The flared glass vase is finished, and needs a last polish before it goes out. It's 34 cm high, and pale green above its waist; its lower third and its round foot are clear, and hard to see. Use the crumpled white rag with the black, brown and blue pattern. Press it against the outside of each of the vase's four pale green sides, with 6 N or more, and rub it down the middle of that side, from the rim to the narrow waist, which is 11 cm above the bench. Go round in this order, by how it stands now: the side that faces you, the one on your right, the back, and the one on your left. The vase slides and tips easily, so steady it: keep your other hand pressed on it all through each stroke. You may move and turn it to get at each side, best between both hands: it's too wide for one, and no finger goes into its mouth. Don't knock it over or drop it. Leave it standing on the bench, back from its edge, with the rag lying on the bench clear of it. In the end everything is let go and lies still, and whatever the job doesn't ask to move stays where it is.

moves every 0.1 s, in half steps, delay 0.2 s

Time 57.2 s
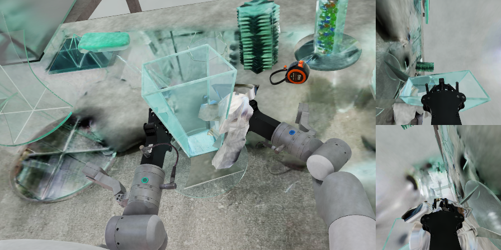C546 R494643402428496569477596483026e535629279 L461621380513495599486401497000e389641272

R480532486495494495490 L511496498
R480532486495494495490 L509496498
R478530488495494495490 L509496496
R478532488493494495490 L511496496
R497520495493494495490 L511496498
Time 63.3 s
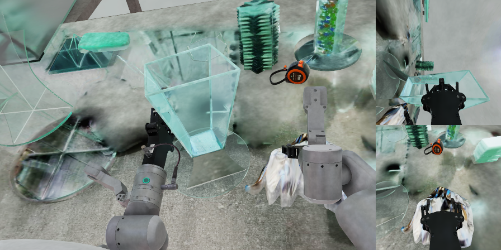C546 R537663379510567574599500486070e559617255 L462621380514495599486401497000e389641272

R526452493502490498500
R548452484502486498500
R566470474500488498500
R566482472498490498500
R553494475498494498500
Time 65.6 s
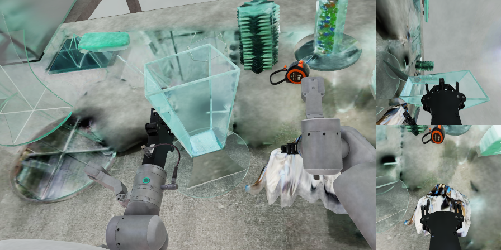C546 R536664378508580560599500486070e557618263 L462621380514495599486401497000e389641272

R502518502498502500500
R500520500
R498518502
R498514500
R498514498
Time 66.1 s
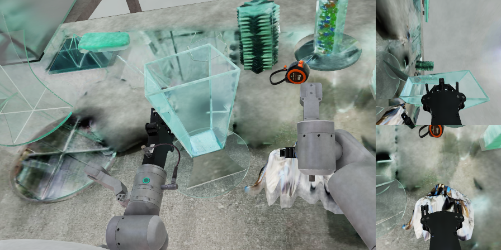C546 R536668378509581558599500484070e557618265 L462621380514495599486401497000e389641272

R498518498e505494505
R498520498e505494507
R498514498
R498510498496500499460
R498506498496500499460
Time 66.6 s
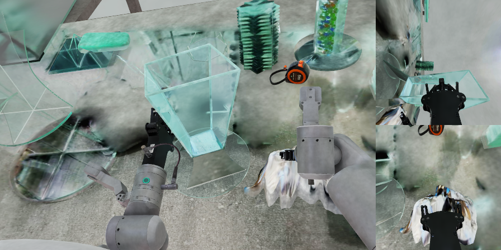C546 R536671378509581558599500484070e557617265 L462621380514495599486401497000e389641272

R494506497498498500460
R495510493498498500460
R497512493498500500465
R497510493496500499465
R497510493496498499465
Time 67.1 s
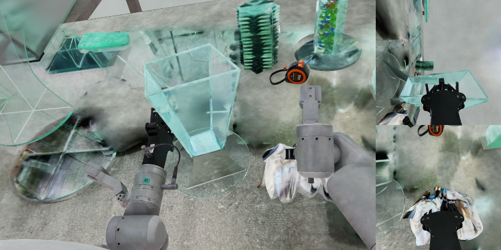C546 R536671379509581558599500484036e557617266 L462621380514495599486401497000e389641272

R497510493
R497510493
R497510493
R497510493
R497510493
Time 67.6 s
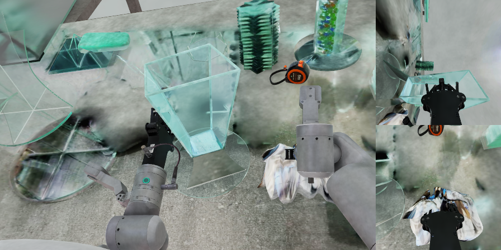C546 R536671379509581558599500484036e557617265 L462621380514495599486401497000e389641272

R497510493
R497510493
R497510493
R497496495500500500490
R497480495502500498490
R500456498506500499490
R502438502509498498490
R504438503511500498490
R504442503511500498468
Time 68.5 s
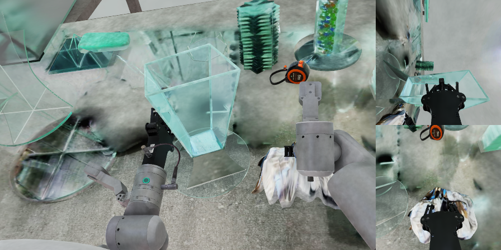C546 R535665378509579560599500484035e558616264 L462621380514495599486401497000e389641272

R504456501507500497468
R502468500504500499469
R500482502
R502492502
hold
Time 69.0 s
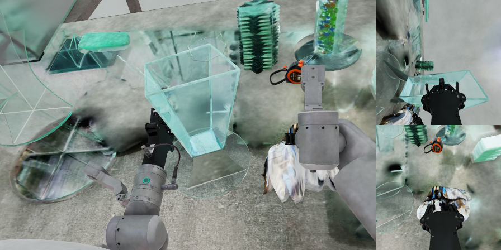C546 R536654379510576565599500484033e560614263 L462621380514495599486401497000e389641272

hold
hold
hold
hold
hold
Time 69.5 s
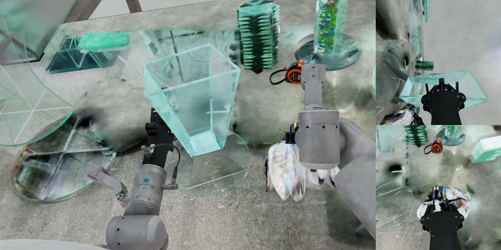C546 R536654379510575565599500484033e560614263 L462621380514495599486401497000e389641272

hold
hold
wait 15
R501484504511496504490 L498500500
R501468508525490509490 L496500499
R507458505533488518490 L492502499
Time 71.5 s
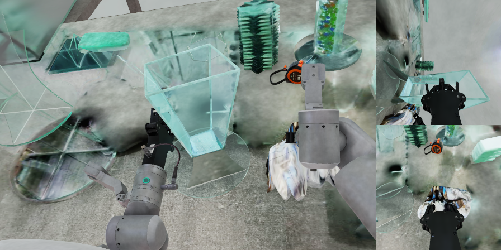C546 R535653379509574567599501485032e561613262 L462621380514495599486401497000e389641272

R508454503540486528490 L488502498
R508454503536486537490 L484504499
R504460503530484544490 L484504499
R501460506523484551490 L489504496
R497464508518482554490 L493504495500502500500e493500484
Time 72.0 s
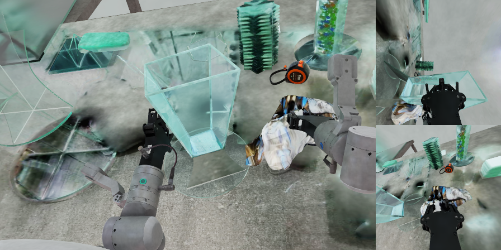C546 R534638383482546587595530503032e567606249 L461621379515495599486401497000e388641272

R489462514512480557490 L495504493500504500500
R483464517506478558490 L495504493498504500500
R476460520501476559490 L497502493500506500500
R472464521495474558490 L497502493500506500500
R469466523490472555490 L498504491500504500500
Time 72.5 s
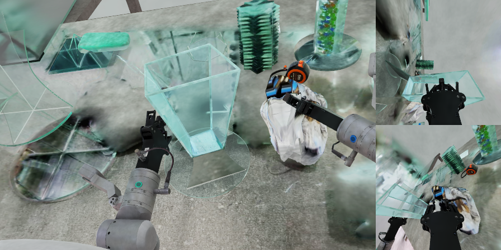C546 R529627386448518584565571526032e565609250 L460621378518495598485401497000e386641269

R465466524486470554490 L498502491500504500500
R459470525478468551490 L498504491500506502500
R454476526473468546490 L498504491500506502500
R453480526473470536490 L497502493500504500500
R453488526473472527490 L497502493500504500500
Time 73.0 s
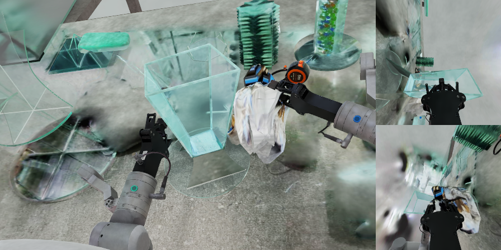C546 R519622389423498564516596522032e559614268 L461621376524495597485401498000e382640269

R457490523478482518490e491476559 L497502495
R460490519486490512490e501474537 L496502497
R482500507493494503490
R496500501
hold
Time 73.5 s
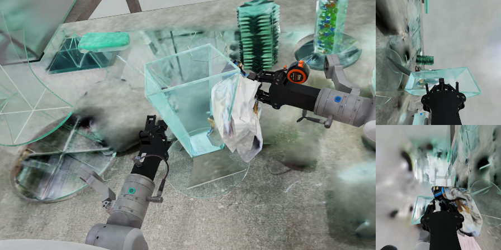C546 R508620394414494550495600504032e555611283 L461621374526494596485401498000e380640268

hold
hold
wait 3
R480490488 L508500501498502500500
R457482478 L519498506
R454486471 L525492507
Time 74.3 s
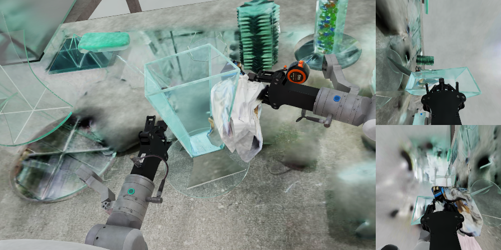C546 R507619394414493550495600504032e555611283 L461622374526495596485401499000e380640268

R460488472500498502490 L525494507
R473498481498498502470e515492484 L524494500
R482500487500496500470e511490494 L519494497
R489500492500496498471 L515494497
R489498492 L515494497
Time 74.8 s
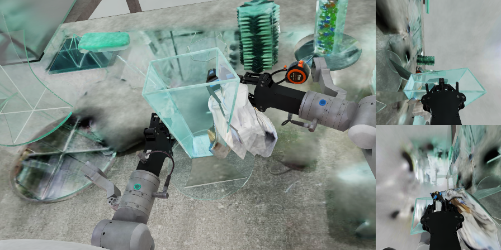C546 R500617390415493551493600503031e558611277 L463622376525496597485401500000e383640270

R487498492 L517494497
R485498491 L517494497
R484498487500502500490 L512494500502510500500
R483500481500508500490 L510494502502516500500
R483500470502512502490 L503494507502524500500
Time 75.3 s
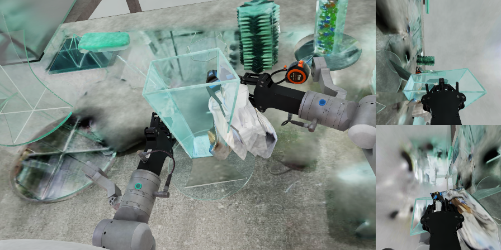C546 R500617390415494552494600503031e559610276 L463621377526496597485401500000e382640270

R480500464500516502490 L498494512500528498500
R477500459500518502490 L493492515502528500500
R475500457500520500490e503514429 L493492515502528500500
R473502456500520500490e495520430 L493492515502528498500
R471502456500520502490 L493490517502528498500
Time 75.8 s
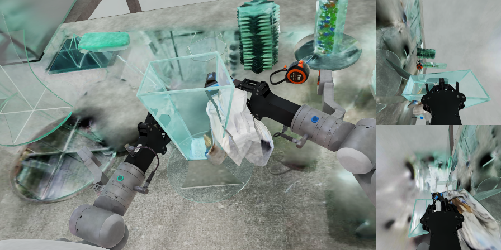C546 R499616386426493567495600505030e563610263 L462622380545497589486401503000e371637274

R469502458498522502490 L497492518504530501500
R467502459498522502490 L495492517504530501500
R463502459500520502490e473530446 L495492515502528500500
R463500461500520500490e465538449 L497492516502528500500
R462500463499522504490 L499492514502528500500
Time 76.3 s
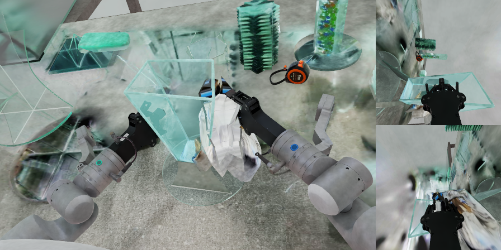C546 R496617379445493583497600506030e562613249 L460622384566496575486401507000e360631280

R462498463500520502490 L499492514502528498500e499494526
R459498466500520502490 L504492513502530498500e509500526
R457498468500522502490e454536473 L504494513500528498500
R455498469499522504490 L506492513500528498500
R454498471499522506490 L506492511502530498500
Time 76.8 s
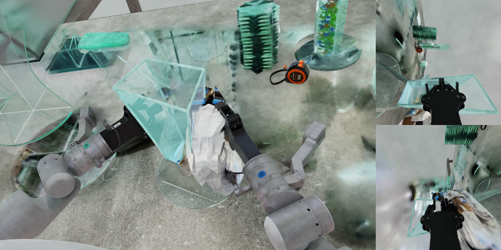C546 R491617372465494594499600507030e553621240 L458622388582496556489401510000e357628288

R456496474499520504490 L508492510502528498500e527502540
R461496479499516504490 L509494506500524498500e533508532
R468494484502512502490 L509492504500518498500
R474494489502510502490 L510490500500516498500
R477496492500508502490 L513490498500514498500
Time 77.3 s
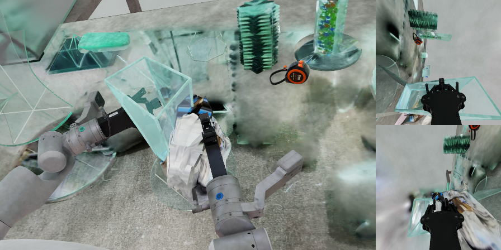C546 R483617366485494599499600506030e541630237 L458622392593496537491401512000e360626297

R481496494500508500490 L513492496500514498500e525506517
R482496497502508500490 L513494494500514498500e528508515
R480498496502508502490 L513492494501512496500
R480498496500508502490 L514492492501514496500
R486496497 L514492490501510496500
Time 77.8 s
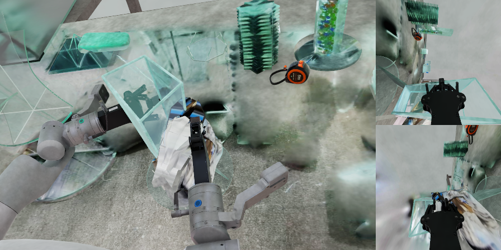C546 R479617365494493600499600507030e534634238 L458621393596497528493401513000e364626302

R492496501 L514492488500506498500
R498496502 L513492486
R497496504 L513492486
R498496502 L513492486
R498496502 L513492486502506498500
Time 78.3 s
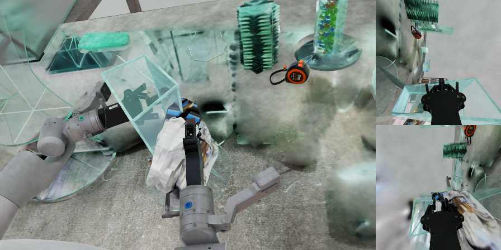C546 R477617364497494600499600506030e530635239 L458621394597496526493401514000e364625304

R498496502 L513492484502506498500
R498496502 L513492484502506498500
R498496502 L513492484501504496500
R498496502 L513492484
R498496502 L513492484502506498500
R498496502 L513492484502506498500
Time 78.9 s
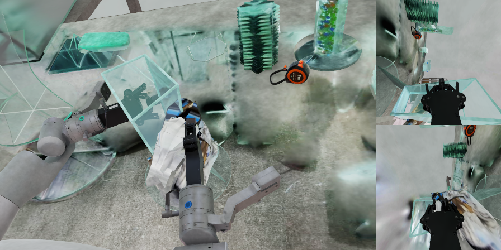C546 R477617364497494600499600506030e530635239 L458621394596496526493401513000e364625304

R498496502 L513492484502506498500
R498496502 L513492484500506498500
R498496502 L513492484500506498500
R521496488503482496490 L508492512502500498500
R544498473501468494490 L503494537502492498500
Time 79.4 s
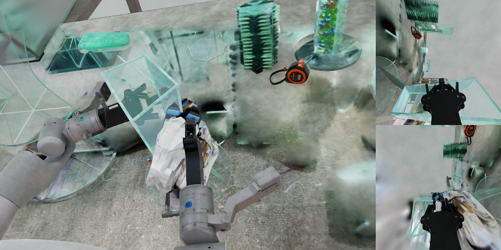C546 R477617364497494600499600506030e533633238 L458621394597497526493401514000e364625304

R584498477502452488490 L465494546504466501500
R602500488503438486490 L430496538504444503500
R608480534506434481490 L412504492503436505500e480544366
R598472575506432479490 L410504459501434504500e495542342
R570442615511440486490e508518636 L418502426500432502500
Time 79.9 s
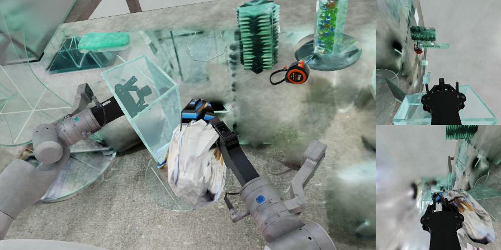C546 R490616361455493589497600507030e558614236 L449620402585497553492401508000e363628294

R546424639512444490490e472548686 L428502403499434504500
R497406646513450496490e450536718 L459502379499440504500
R463396644513454496490e437494730 L482504368498442502500
R433402612511466498490 L526504383496464497500
R419414585508478499490 L556506405495484495500
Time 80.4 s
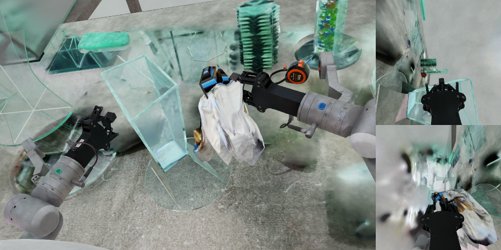C546 R498607386417496555502600510030e560612268 L430620382538499592497400501000e367633255

R422446536506488499490 L565502457496494497500
R429466507 L565502498e555522512
R452486485 L548496517
R468500478 L534496516
R488506488 L517496509
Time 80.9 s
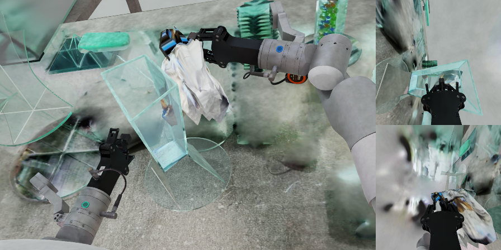C546 R480592399410494542501599515030e550608293 L443621368526501597496400502000e379633241

R500506498 L508498503e498504512
R504504501 Le495502507
R504504501
R504504501
R504504501
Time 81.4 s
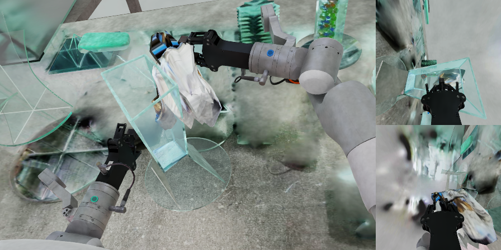C546 R477592397409494542501599515030e550609292 L445620370526501597495400502000e382635244

hold
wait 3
R491500496500502500490
R479500490498504500490
R473500483
R475502483
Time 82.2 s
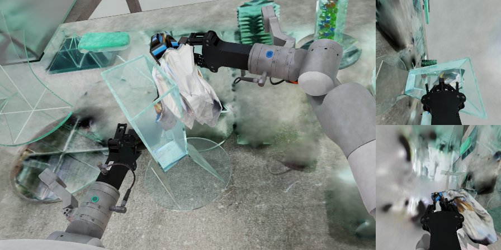C546 R476592397410495544501599515030e550610291 L446620370526501597496400502000e382635244

R476502485
R478502486
R476502485
R478500486e487518495
R476500485e484520497
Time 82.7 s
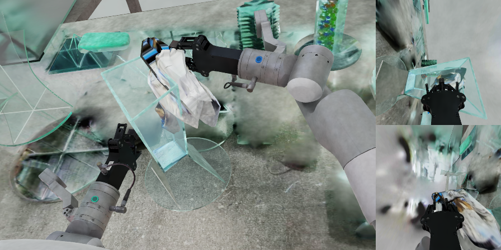C546 R472592395411495545502599514030e550612289 L446620370526501597496400502000e382635244

R475498483
R479498484
R480496486
R482496487
R482496487
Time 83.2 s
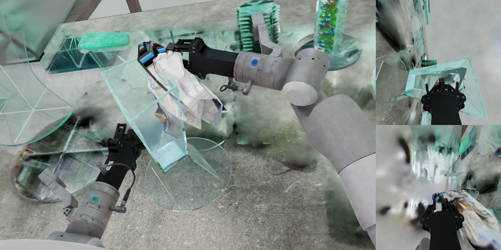C546 R471593394411496546502599513030e549614288 L445620370525501597495400502000e382635244

R484496487
R484496487
R484496487
R484498487
R484498487
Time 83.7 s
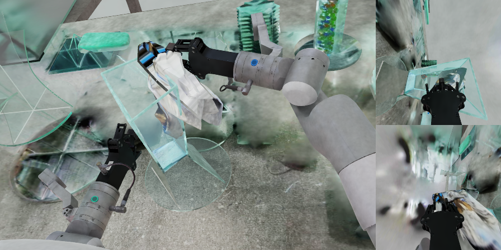C546 R471593394411496546502599514030e549614288 L445620370525501597495400502000e382635244

R482496487
R482496487
R484496489
R484496489
R484498487
R484498487
R484496487
R481504490
R477510492
R477522492
R480534488
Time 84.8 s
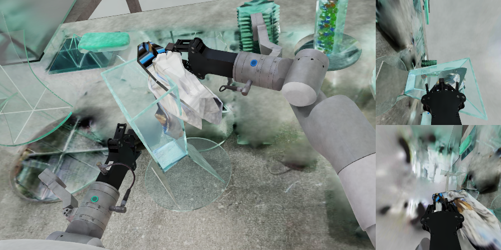C546 R470593394411495546502599514030e548614288 L445620370525501597495400502000e382635244

R482548487
R480558486496494499490e479526490
R479562484491494504490e477528490
R480560486491494506490
R481564484489494506490
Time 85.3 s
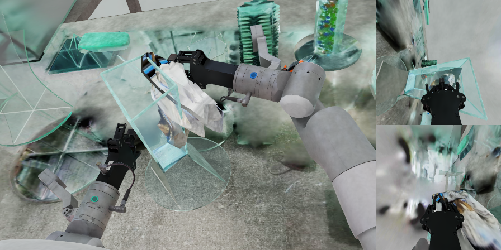C546 R470601394412494547501599514030e546617287 L445620370525501597495400502000e382635244

R480564486486494508490
R480564486486494508490
R480564486486494508490
R480566486484494507490
R478566486484494507490
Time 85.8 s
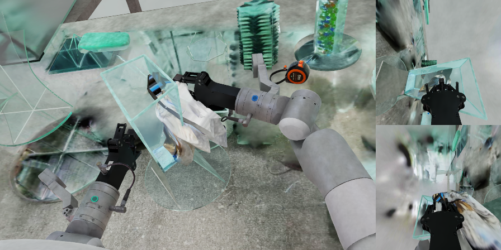C546 R469614394412492547493600504030e542622285 L445620370525501597495400502000e382635244

R478562486486494508490
R480562486489494506490
R480564486489494504490
R478564486491494504490
R480560486493496503490
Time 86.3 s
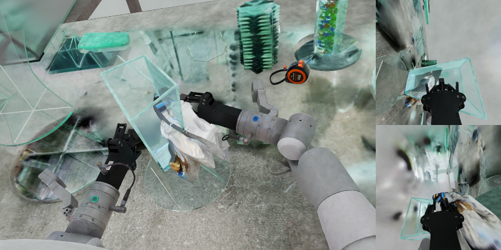C546 R468628393412491546487599494030e539624284 L445620370526501597496400502000e382635244

R480554486496496501490e494498509
R480540486496494501490e502494511
R482542487496494497490
R484538487498494498490
R482538487498494498490
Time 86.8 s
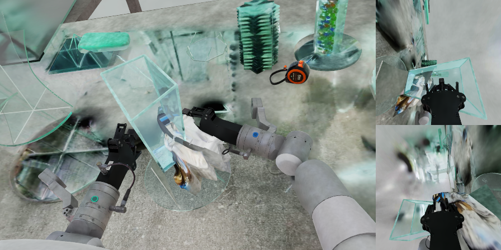C546 R467639393412489547483598491030e537625286 L445620370526501597496400502000e382635244

R482530487498494498490
R482522487496496497490e507492507
R482526487497496495490e509490508
R483530485499494496490
R483534485497492495490
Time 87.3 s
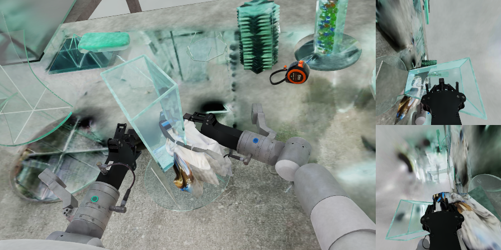C546 R467643393413489547482598491030e536624287 L445620370526501597496400502000e382635244

R481538482495492495490
R479532482497494495490
R477526482497494495490
R477524482497492495490e502498502
R479522482497492495490
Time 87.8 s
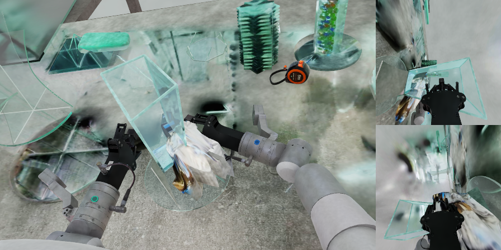C546 R468645393413489547483598492030e536623288 L445620370526501597496400502000e382635244

R481522482497492495490
R481522482495494495490
R481522482495494495490
R483522483496494497490
R484522485496494497490
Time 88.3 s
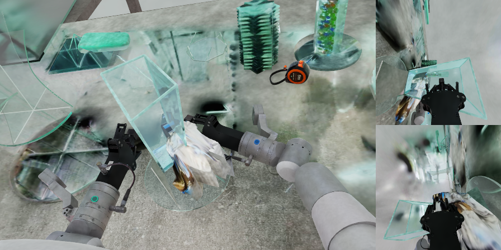C546 R468645393412489547483598491030e537622289 L445620370526501597496400502000e382635244

R483522485496494497490
R483520485497494495490
R483520485497494495490
R483520485497494495490
R483520485497494495490
R483520485497494495490
R492518490497494495490 L498500498
R499516496497494495490 L496500497
R513510505497494495490 L491500496
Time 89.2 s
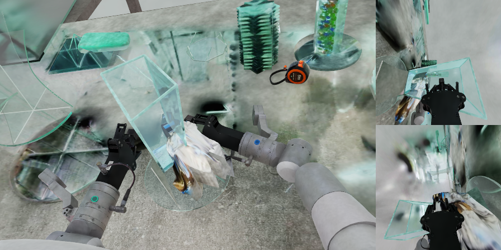C546 R468645393412489547483598491030e537622289 L445620370526501597495400502000e382635244

R524504513 L485500495502498500500
R525484517503498496490 L482502499502494498500
R523462517506498499490 L483504503500490498500e493500505
R517452509507498497490e531472506 L486504508500490498500e498504512
R509450504507498495490e539472499 L493500507502492498500
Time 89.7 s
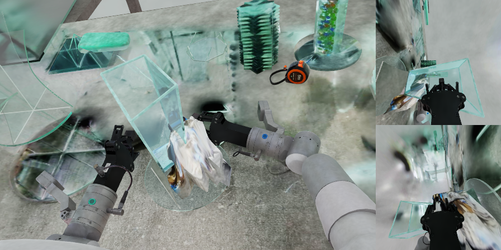C546 R472644395411492544486598490030e538619293 L444620369524500597494400501000e381635243

R503450494510496492490 L490500508502490498500
R501448494509498494490 L492500509502490498500
R501446494509498496490 L492500509502490498500
R501446494509498496490 L492500509503490496500e500508520
R501450496509498496490 L493500507503490496500e493508525
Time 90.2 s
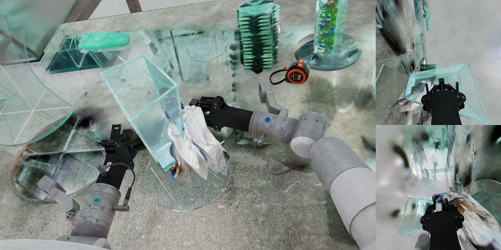C546 R474633395409493542490599496030e545614292 L442621371516498599492400499000e383636245

R501454496509498498490 L497500508502492500500
R502464498506498499490 L497500506
R502472500 L495500503502496498500
R500484500 L493500503
R500490500 L496502501e490502510
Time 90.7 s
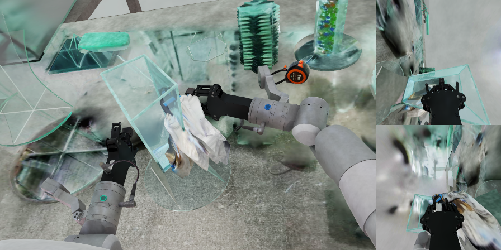C546 R474623394408493540493600501030e549612290 L441621373510496599491400497000e384637248

R502494500 L494498501e490502510
R502496502
R500496502 L496500499
R500496502
R500496502
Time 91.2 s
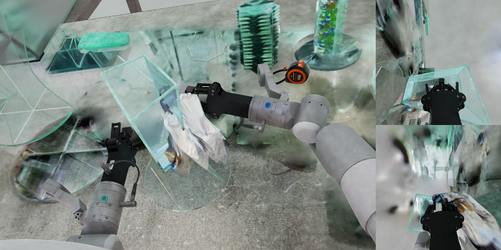C546 R474622393408493539493600501030e549611290 L441621373510496599490401497000e383637250

hold
hold
hold
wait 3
R486494489502500498490 L507498505498500502500
R467490480 L518496513
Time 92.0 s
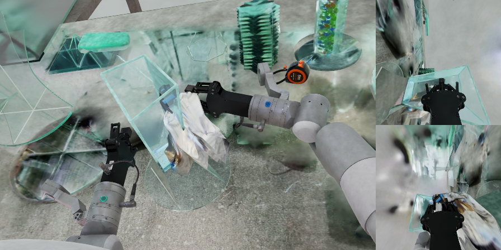C546 R474621394408493539493600502030e549611290 L441621373509496599490401497000e384637250

R464492475 L521492516
R468496474500500498490 L520496514e502510535
R473496479 L519498508e495506528
R476498477500494502490 L520498502502506502500
R475498479500492502490 L517498497500506500500
